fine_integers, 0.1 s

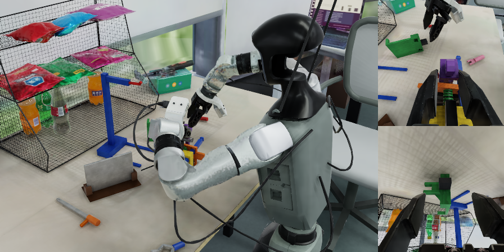R 382 -165 76, 42 28 -86, -56 83 -1, 65. L 287 0 141, 18 -84 -51, -98 -21 0, 24. Camera -261 819 710, 48 -73 -49, -84 -55 0
38203,-16491,7616,-7754,25050,2050,6521,28715,37,14111,17855,-14367,10173,2390

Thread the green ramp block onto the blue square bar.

38318,-16748,7564,-7762,25043,1914,6564,28689,27,14096,17833,-14382,10153,0
